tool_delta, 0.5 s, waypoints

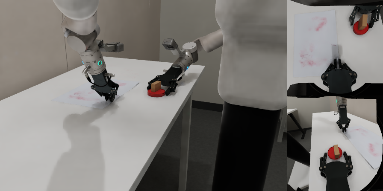R 54 330 946, -56 38 -74, -80 0 60, 72. L -111 326 849, 19 87 46, 92 1 -39, 8. Camera 343, 0 35 94, 100 0 0

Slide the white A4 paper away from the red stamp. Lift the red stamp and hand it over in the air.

R500500500500500500478 L500500500500500500518
